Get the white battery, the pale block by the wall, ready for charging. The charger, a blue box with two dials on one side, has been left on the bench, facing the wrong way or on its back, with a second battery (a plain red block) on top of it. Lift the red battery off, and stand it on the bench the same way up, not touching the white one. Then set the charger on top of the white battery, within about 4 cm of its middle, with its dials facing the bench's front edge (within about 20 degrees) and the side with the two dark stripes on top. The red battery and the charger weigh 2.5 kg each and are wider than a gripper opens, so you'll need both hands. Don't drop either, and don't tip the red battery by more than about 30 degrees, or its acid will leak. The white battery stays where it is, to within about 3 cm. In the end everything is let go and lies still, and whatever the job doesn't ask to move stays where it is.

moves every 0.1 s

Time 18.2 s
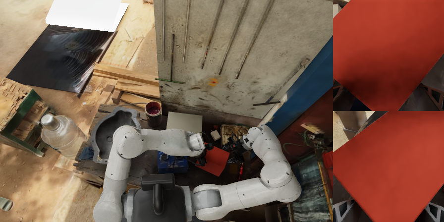C559 R579784341449584483469501595049e597685287 L547782342532594507522500403057e461682324

R489506506503500505490 L523497500501500493490
R489509505502500505490 L523500499500500493490e502514510
R488510505502500505490 L523501499500500493490e500517513
R487510504502499506490 L523501498499500493490
R487509505502499506490e510516498 L522501499500500494490
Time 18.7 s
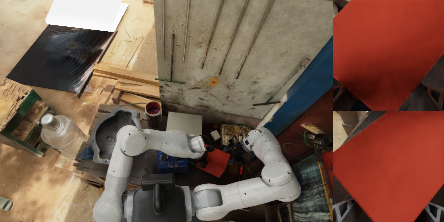C559 R581791340449584483469501595049e600690288 L550789341532594507523500403056e462688328

R486505506503500505490e509514497 L521497500500500493490
R485505506503500505490 L520498500500500493490e499514509
R485507506503500506490 L520500500500500493490e498517511
R484509505502499506490 L520502498499500494490
R483509506502499506490 L519502499499500494490
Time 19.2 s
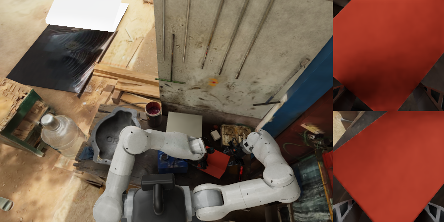C559 R582797340449584483469501595048e603695288 L551795341532594507522500402056e463694331

R483509506503500506490 L519502500500500494490
R483508505503500506490 L519502499500500493490e499517509
R484508506502500505490 L519502499500500493490e497520510
R483508505502499505490 L518502498499499494490
R483509505502499506490 L518502498499499494490
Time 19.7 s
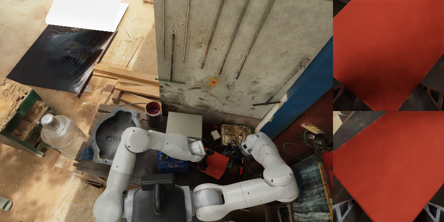C559 R583804340450585483469501595048e605700289 L551802341532594507522500403056e464701334

R483509505502500506490e507516499 L517502499500500494490
R485508505502500505490 L515502500500500495490
R487507505502500504490 L514503500500500496490e501512504
R488503505502500504490 L514499500500500495490e499511504
R490501504501500503490 L509498499500500496490
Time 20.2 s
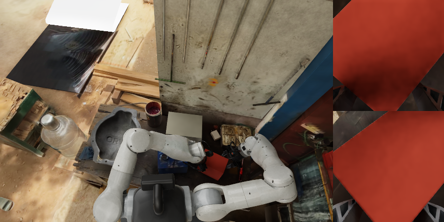C559 R583809340450585483469501595048e607705289 L551807342532594508522500402055e464706336

R493502502 L505500499500500498490
R495503501500500502490 L503502499
R496503499500500501490 L501503498499500500490
R495501498500500501534 L501503497499500500527
R494500498500499501535 L501502496499501500528
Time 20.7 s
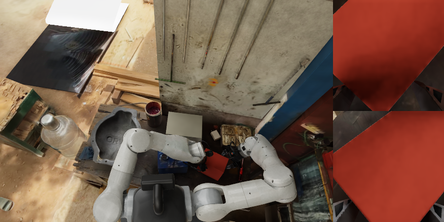C559 R583810341449584484470500595065e607706289 L552808342533594507522500403068e464706336

R497500499500499501524 L500501498500500500519
R498500499500500500505
hold
hold
hold
